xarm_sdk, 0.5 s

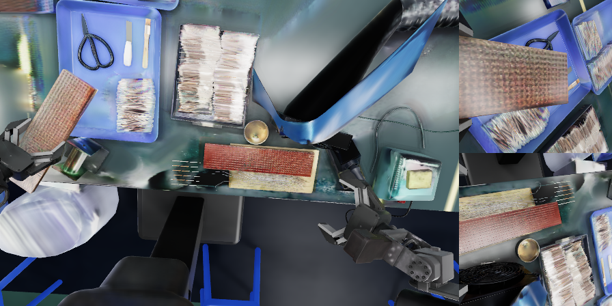R 210 -395 233, 15 52 -84, 96 -26 0, 104. L 298 271 141, 53 -35 -77, -55 -84 1, 84. Camera 447 -154 797, -25 -2 -97, 7 -100 1
right.set_servo_cartesian([209.9, -394.5, 232.8, 179.7, -33.0, 74.9])
right.set_gripper_position(827)
left.set_servo_cartesian([298.0, 271.0, 141.3, 179.3, -39.2, -32.7])
left.set_gripper_position(673)

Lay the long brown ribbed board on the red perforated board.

right.set_servo_cartesian([209.7, -394.6, 232.8, 179.8, -33.0, 74.8])
right.set_gripper_position(832)
left.set_servo_cartesian([294.4, 193.4, 138.2, 179.8, -39.7, -47.5])
left.set_gripper_position(555)
